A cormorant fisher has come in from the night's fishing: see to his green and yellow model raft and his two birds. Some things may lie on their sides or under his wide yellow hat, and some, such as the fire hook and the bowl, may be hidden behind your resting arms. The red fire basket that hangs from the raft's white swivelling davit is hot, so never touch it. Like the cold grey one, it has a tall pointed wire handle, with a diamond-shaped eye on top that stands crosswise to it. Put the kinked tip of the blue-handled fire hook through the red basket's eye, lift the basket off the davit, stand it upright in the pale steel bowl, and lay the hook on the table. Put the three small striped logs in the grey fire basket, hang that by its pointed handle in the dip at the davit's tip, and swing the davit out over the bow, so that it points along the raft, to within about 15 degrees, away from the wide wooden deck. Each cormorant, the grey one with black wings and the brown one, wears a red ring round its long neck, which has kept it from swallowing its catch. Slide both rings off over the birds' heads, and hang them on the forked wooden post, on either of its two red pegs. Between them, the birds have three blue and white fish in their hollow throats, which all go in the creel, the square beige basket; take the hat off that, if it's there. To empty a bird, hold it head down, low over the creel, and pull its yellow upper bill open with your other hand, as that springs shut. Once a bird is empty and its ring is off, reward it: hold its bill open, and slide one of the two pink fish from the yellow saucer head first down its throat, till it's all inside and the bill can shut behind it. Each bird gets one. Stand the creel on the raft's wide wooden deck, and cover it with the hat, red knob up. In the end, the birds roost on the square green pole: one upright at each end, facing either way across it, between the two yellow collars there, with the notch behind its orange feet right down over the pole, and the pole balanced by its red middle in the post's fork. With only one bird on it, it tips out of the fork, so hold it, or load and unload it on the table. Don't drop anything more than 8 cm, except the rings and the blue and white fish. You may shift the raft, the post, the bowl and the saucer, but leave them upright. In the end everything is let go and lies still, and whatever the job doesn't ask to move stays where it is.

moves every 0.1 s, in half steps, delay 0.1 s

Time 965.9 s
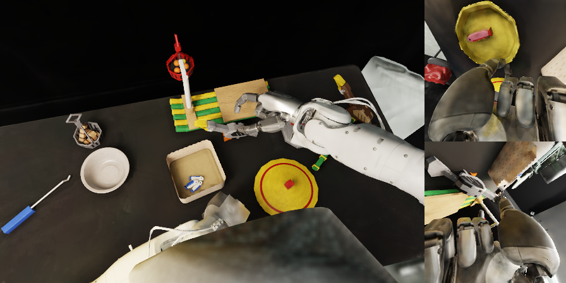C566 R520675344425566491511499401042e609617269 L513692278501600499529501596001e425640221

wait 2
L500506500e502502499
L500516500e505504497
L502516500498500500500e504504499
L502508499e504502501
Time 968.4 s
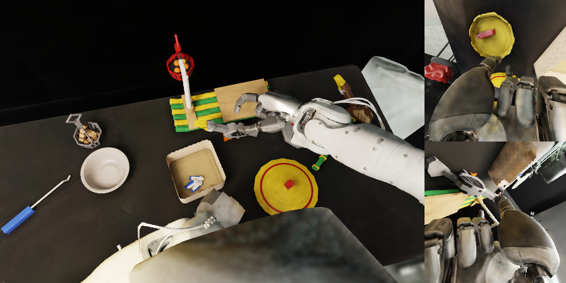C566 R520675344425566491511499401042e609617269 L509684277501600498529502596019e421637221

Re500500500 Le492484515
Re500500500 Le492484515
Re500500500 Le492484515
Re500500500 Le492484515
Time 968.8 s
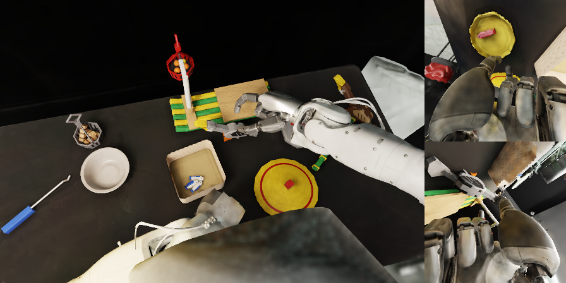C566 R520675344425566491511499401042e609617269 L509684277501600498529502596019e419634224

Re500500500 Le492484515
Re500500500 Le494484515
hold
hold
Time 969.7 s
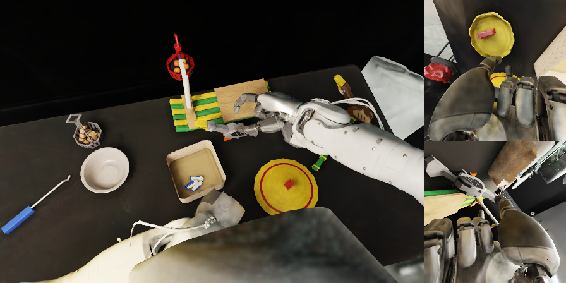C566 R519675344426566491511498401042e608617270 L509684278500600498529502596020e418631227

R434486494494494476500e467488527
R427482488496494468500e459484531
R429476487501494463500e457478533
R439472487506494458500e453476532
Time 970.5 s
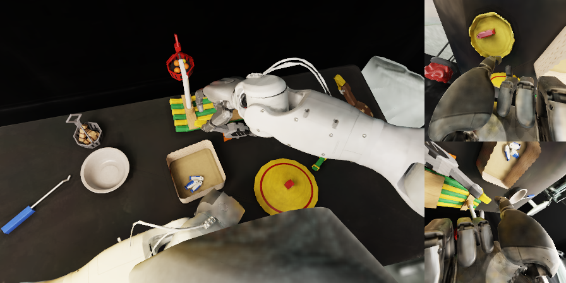C566 R496665341470595492514496401042e592609281 L509684278500600498529502596020e418631227

R490480500510500486500e484488508
R496492499503500495500e495496503
hold
hold
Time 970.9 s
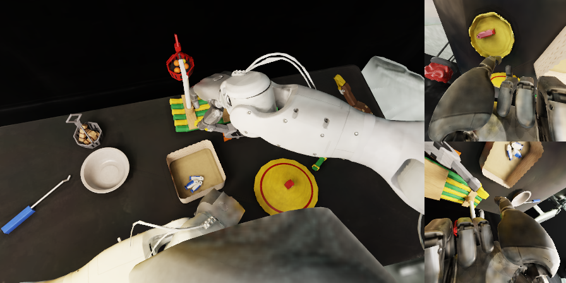C566 R494662341479598497513500401042e588607283 L509684278500600498529502596020e418631227

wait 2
R494522501e492510500
R485564501e476528496
R483572496e474532496
R491536496e486516497
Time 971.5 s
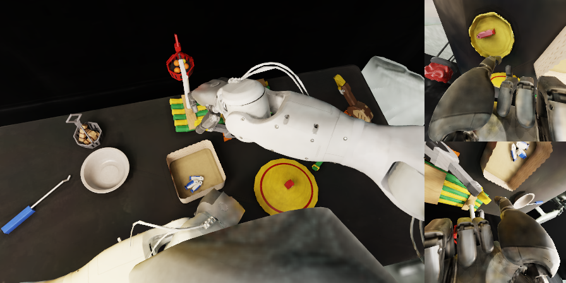C566 R492670341480598497513500401042e586609283 L509684278500600498529502596020e418631227

R496506499
hold
hold
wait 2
R500500500500500500460
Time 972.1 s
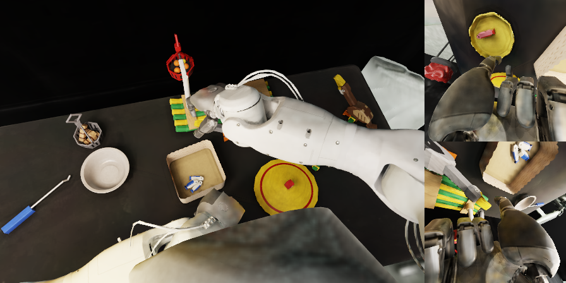C566 R491673340480598497513500401042e584611283 L509684278500600498529502596020e418631227

R500500500500500500460
R500500500500500500488
R500500500500500500489
R500500500500500500489
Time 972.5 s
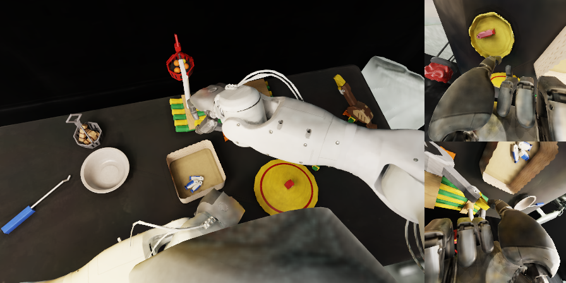C566 R491672340480598497513500401013e584611282 L509684278500600498529502596020e418631227

R500500500500500500489
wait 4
R502496500498500516490
R504492501494500532490
R510494502494500533490
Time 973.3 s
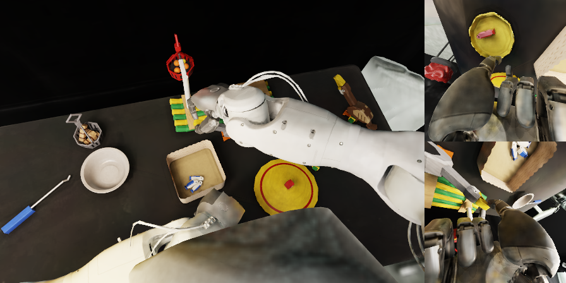C566 R491672340471596496514500401013e587612281 L509684278500600498529502596020e418631227

R506492499496500534490
R506492499495500536490
R508494502495500536490
R510496502496500534490
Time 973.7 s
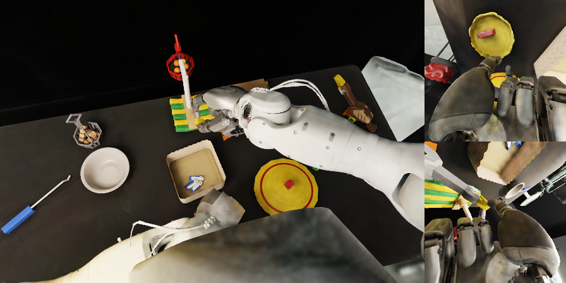C566 R492670340447584492514500401013e594617278 L509684278500600498529502596020e418631227

R510496502494500533490
R508494502494500533490
R508494502496502534490
R510498502497502530490
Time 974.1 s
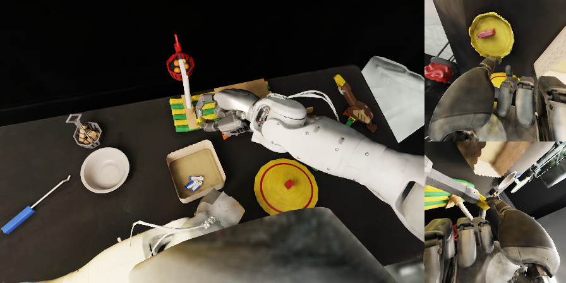C566 R494669341427567489514500401013e596622274 L509684278500600498529502596020e418631227

R508500500496500526490
R506498499496500524490
R504498499496500524490
R506498501496500524490
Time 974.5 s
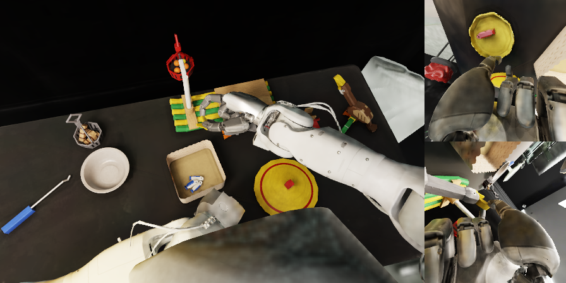C566 R495668341415551488514500401013e596626271 L509684278500600498529502596020e418631227

R506498501497500522490
R504498501497500522490
R504498501496500526490
R506500499497500522490
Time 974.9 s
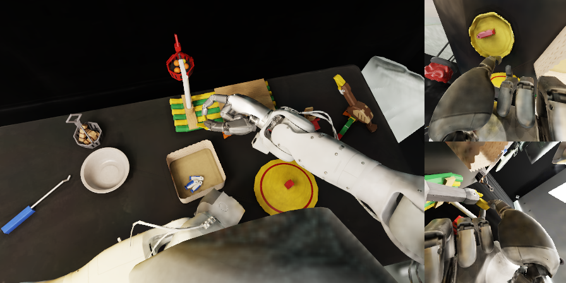C566 R497668341407535487514500401013e594630269 L509684278500600498529502596020e418631227

R502500499500500510490
hold
hold
hold
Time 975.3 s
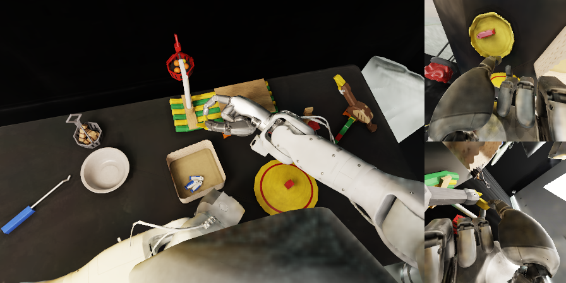C566 R497668341405528486514500401013e592632268 L509684278500600498529502596020e418630227

L483480496
L483480496
L492496498
hold
hold
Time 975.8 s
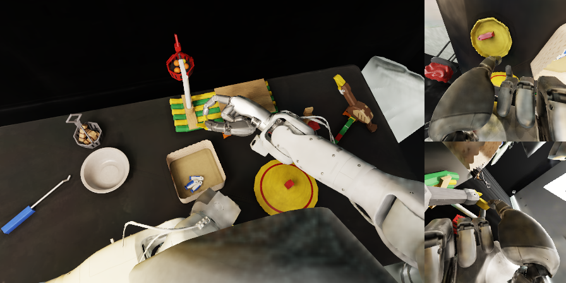C566 R497668341405528486514500401013e592632268 L507681277500600499528501596020e416629226

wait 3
L502502499498502500500e500498502
L508508492495506495500e499494506
L516514485490510491500e496488509
L517520480484514488500e494482515
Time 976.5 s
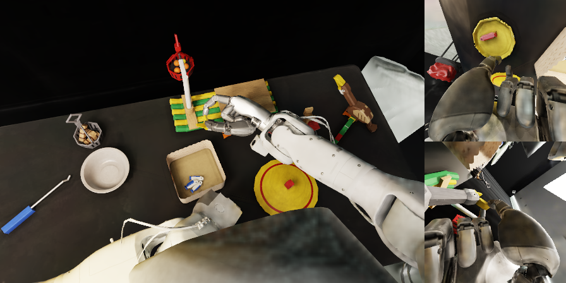C566 R497668341405528486514500401013e592632268 L508683276503600495532504595020e415628227

L520522476482518483500e492476517
L516522475481518479500e489472518
L510520476481520477500e489466520
L501514478481520477500e489464520
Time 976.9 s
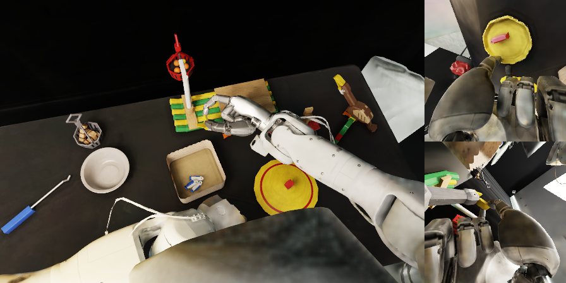C566 R497668341405528486514500401013e592632268 L512687270515597480546511588020e414623231

L494508484483518477500e489462518
L485502492485516476500e489460518
L478494499488516474500e488460516
L470490505492514475500e489460512
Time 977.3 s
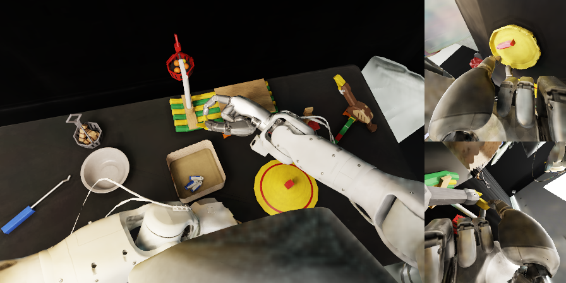C566 R497668341405528486514500401013e592632268 L510689266529589465560512579020e411614235

L466488506495512478500e489462510
L462486511498510481500e490466508
L462484513502508484500e493470504
L467484510503508486500e493476502
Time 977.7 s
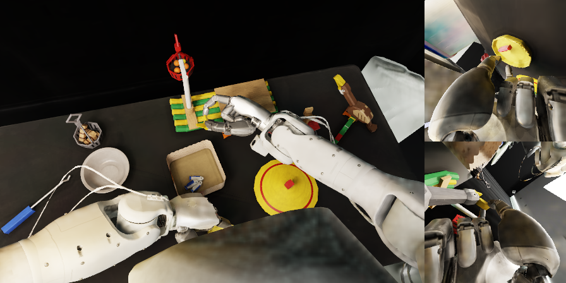C566 R497668341405528486514500401013e592632268 L503686268539582459568504573020e409607237

L475488508502506490500e497482503
L486494507e500490502
L495498505e500496502
hold
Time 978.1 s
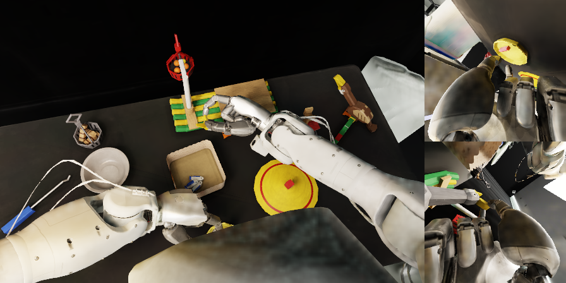C566 R497668341405528486514500401013e592632268 L499684269542580458571499571020e409604237

hold
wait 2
L511522488e509514504
L533564467e524536512
L537570460e528542513
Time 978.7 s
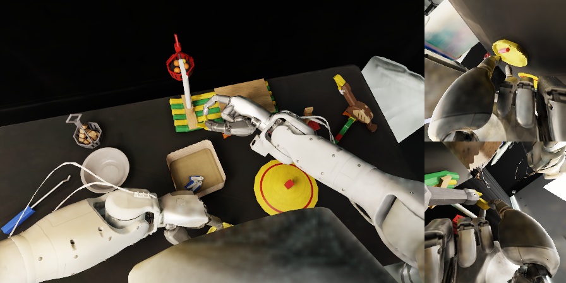C566 R497668341405528486514500401013e592632268 L500688268543580459571499571020e410605238

L520532476e515520506
L505506497
hold
hold
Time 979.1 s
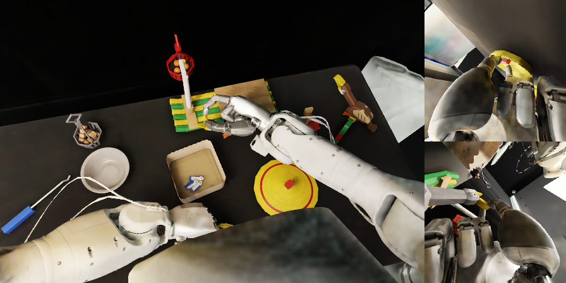C566 R497668341405528486514500401013e592632268 L504694264543580458571499571020e413610239

hold
hold
L498502500
L500504500
L500504500
L500500500
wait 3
L500502500500500500479
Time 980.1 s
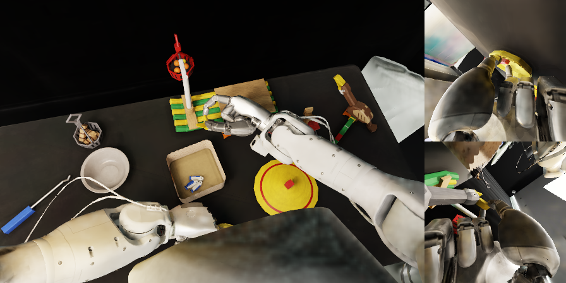C566 R497668341405528486514500401013e592632268 L504695264543580459571499571020e413610239

L500502500500500500479
hold
hold
hold
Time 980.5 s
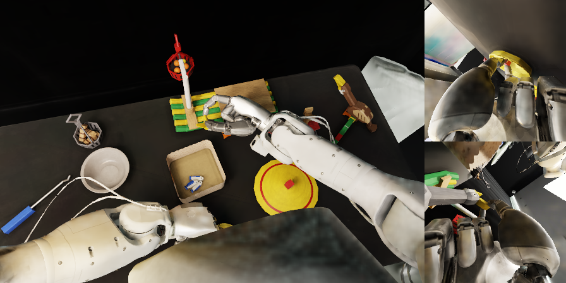C566 R497668341405528486514500401013e592632268 L504695264543580459571499571007e412609239

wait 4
L500482500
L500462500
L500446502
L500438502
L497430503
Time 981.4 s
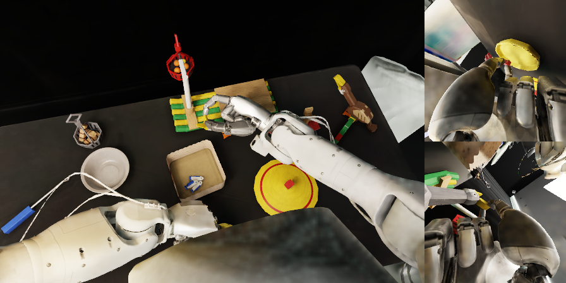C566 R497668341405528486514500401013e592632268 L504686263542580458571499570007e410605238

L498426501
L500458502
L500490502
hold
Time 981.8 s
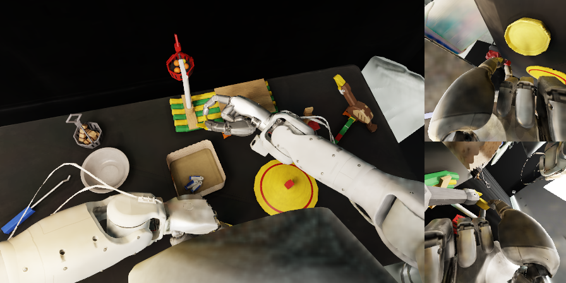C566 R497668341405528486514500401013e592632268 L504675264543581459571499570007e406599235

hold
L500500510500496502497e501498502
L499502537502488507497e506496508
L497506571505478512497e510494517
L492506601506468516497e517490525
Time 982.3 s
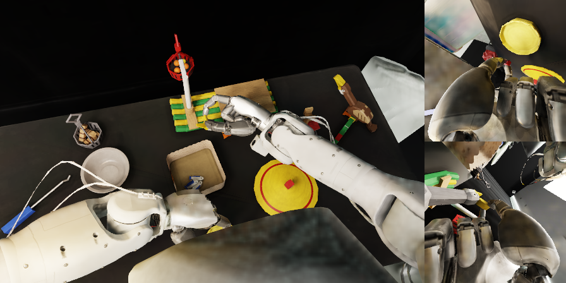C566 R497668341405528486514500401013e592632268 L504676269542583463566501575007e407599237

L486502622508462518497e519486530
L479496637509456521497e525484533
L470488645509452523497e527482533
L465478644509450523497e531480534
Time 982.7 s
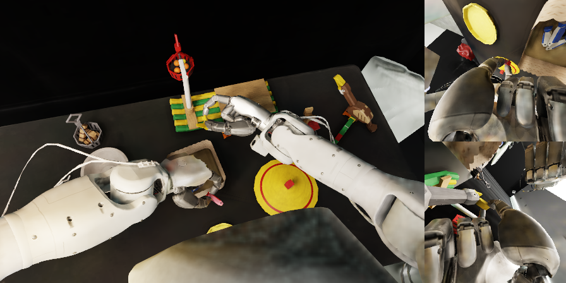C566 R497668341405528486514500401013e592632268 L499676297538590480539504592007e412596243

L460470636509448523497e531476534
L459464624507450520497e531476532
L459460607506456518497e530478528
L462458587504462516497e527480523
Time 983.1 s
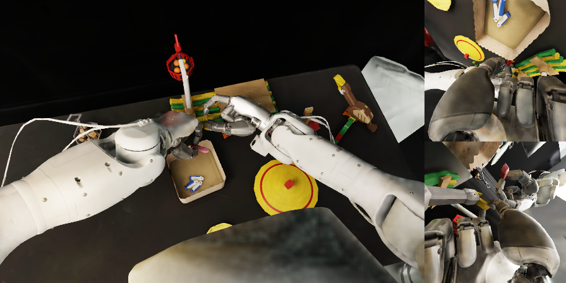C566 R497668341405528486514500401013e592632268 L490670326526597499500501600007e418591250

L467462566505468512497e522482518
L476470546504476509497e517486513
L487482526501486504497e510492509
L498492510e503496503
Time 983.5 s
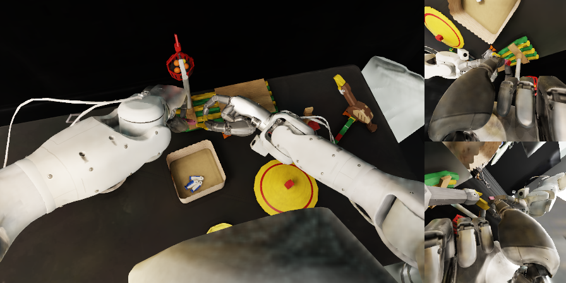C566 R497668341405528486514500401013e592632268 L484663339517598506479498598007e422588253

hold
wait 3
L502502500
L504506499500498500497
L504508499
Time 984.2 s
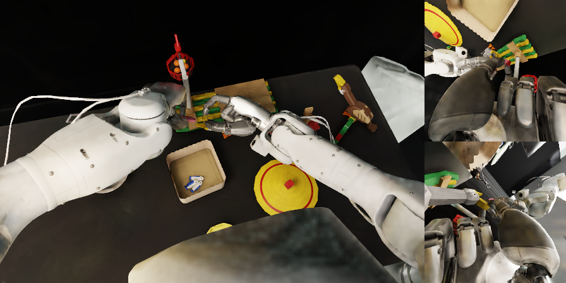C566 R497668341405528486514500401013e592632268 L484662340517598506477498597007e423588254

L504506501502498500497
L504506501
L504504499500498500497e509486506
L504504501e511484507
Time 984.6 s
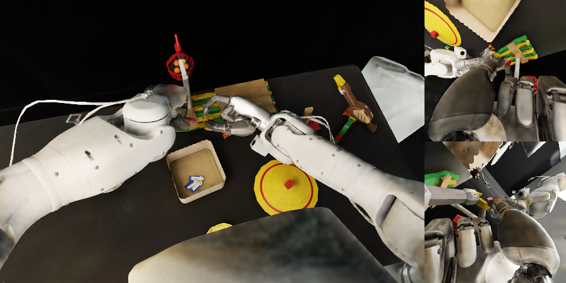C566 R497668341405528486514500401013e592632268 L484664339517598507476497597007e424588255

L505504503502498500497
L506506499
L504506499500498498497
L504506501
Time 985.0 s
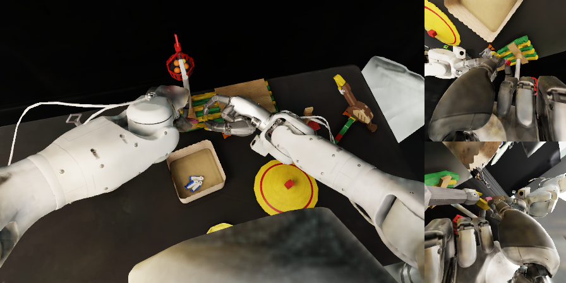C566 R497668341405528486514500401013e592632268 L485665340516598508474497597007e426587256

L504506501502498500497e513484507
L504504501e516480510
L506502501500498500497
L506506499
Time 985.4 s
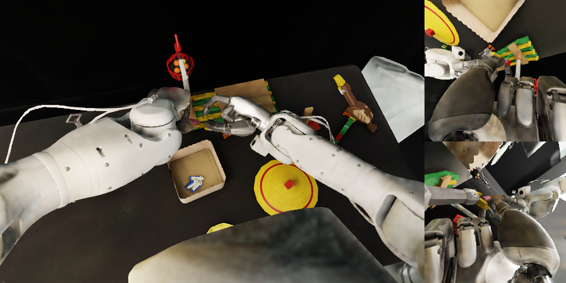C566 R497668341405528486514500401013e592632268 L486666340516598508473496596007e428585257

L506506501502498500497
L504506501
L504506501500498500497e515484508
L504506501e518480509
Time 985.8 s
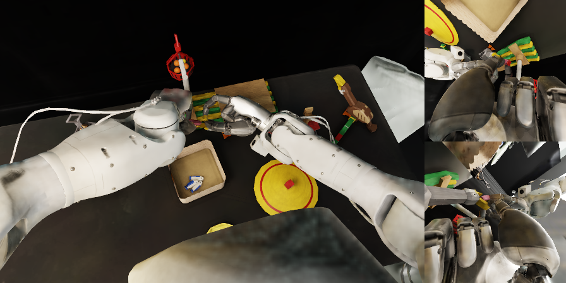C566 R497668341405528486514500401013e592632268 L487668340516598509471496596007e429585257

L506502501502498500497
L506506499
L506506499
L504506501500498498497
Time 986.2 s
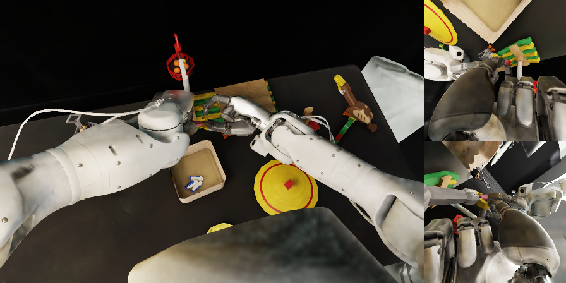C566 R497668341405528486514500401013e592632268 L488669340516598509470496595007e432583259

L504504501e518482509
L504504501e522476510
L506504501
L508504502
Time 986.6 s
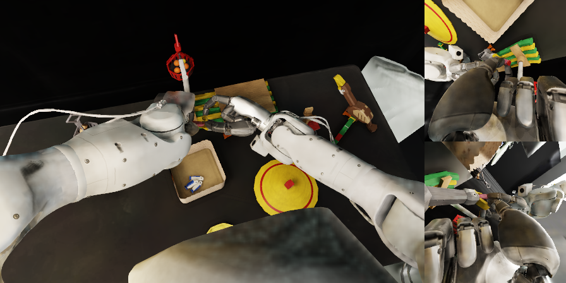C566 R497668341405528486514500401013e592632268 L489669340516598510469496595007e434581260

L508504502
L506504501e521486507
L504504501500498500497e523480508
hold
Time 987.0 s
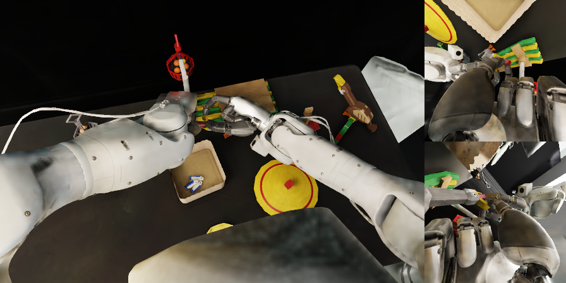C566 R497668341405528486514500401013e592632268 L490670340516598510469496595007e437580261

hold
hold
hold
L500502500500500500514
L500502500500500500513
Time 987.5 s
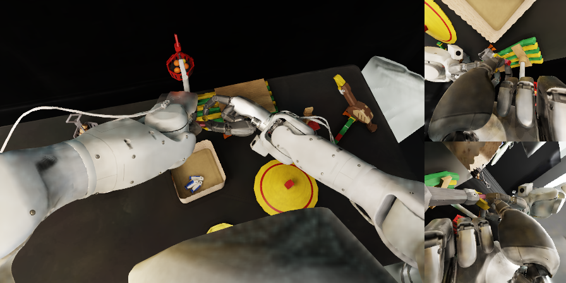C566 R497668341405528486514500401013e592632268 L491670340516598510469496595007e438579261

L500500498500500500509
hold
hold
hold
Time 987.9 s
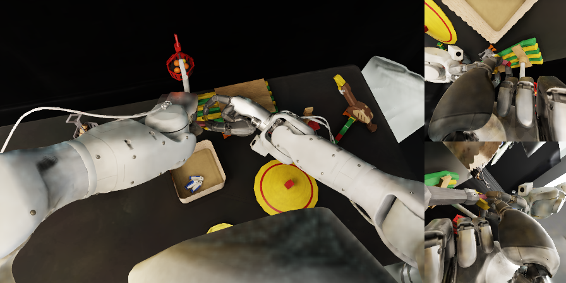C566 R497668341405528486514500401013e592632268 L491671340516598510469496595014e437578261

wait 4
L481480495
L459460490
L441438489
L435426486e460430461
L463454493e483452477
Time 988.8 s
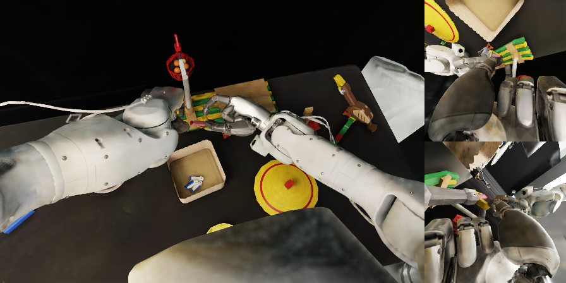C566 R497668341405528486514500401013e592632268 L481661338516598510469496595014e431572257

L492488500
hold
hold
R498500500502500490490
R496502499505500481490
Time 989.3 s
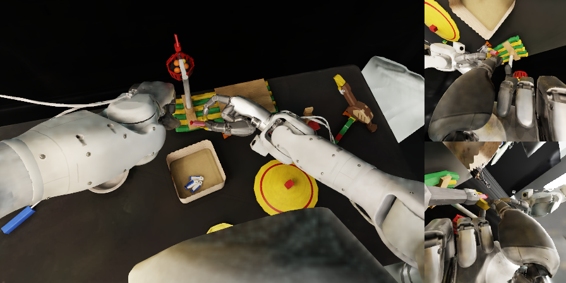C566 R497668341405529486514500401013e592632268 L478657337516598510468495595014e429567254

R496502501506500477490
R496500501506500477490
R496502499505502479490
R496502499505502479490
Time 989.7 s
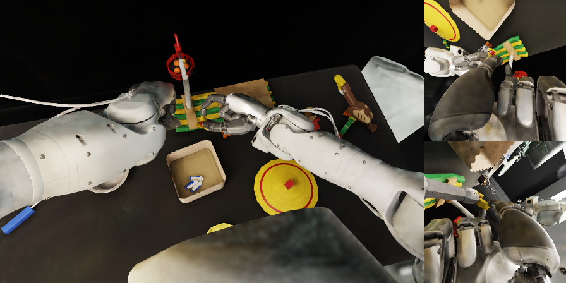C566 R495668341412545488514502401013e595628270 L478657337516598510469495595014e429567254

R496502499506500477490
R496502499506500477490
R496502501506500477490
R496502501506500477490
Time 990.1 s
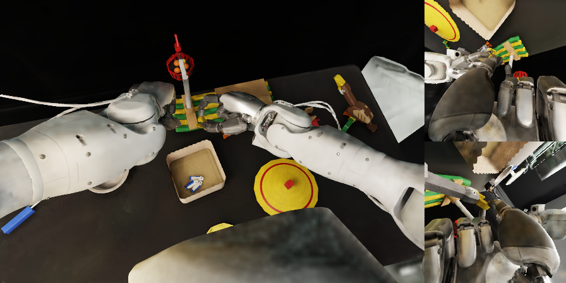C566 R494668341421560491514503401013e597624272 L478657337516598510469496595014e429567254

R496502499505500479490
R496504499505500479490
R498502500503500486490
hold
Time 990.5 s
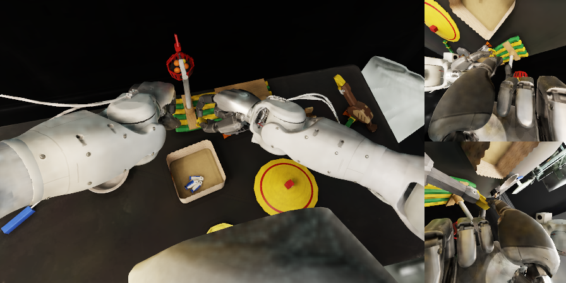C566 R493669341431572493515505401013e597621274 L478657337516598510469496595014e429567254

hold
hold
R498504500503500488490
R496504499505500479490
R496502499504500484490
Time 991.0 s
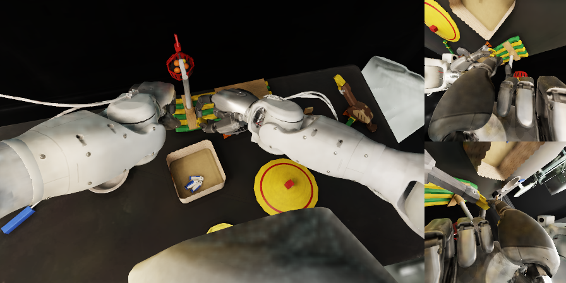C566 R493670340436577495515505401013e596619275 L478657337516598510469496595014e429567254

R496502499504500484490
R496504499506500477490
R496502499504500484490
R496504499504500484490
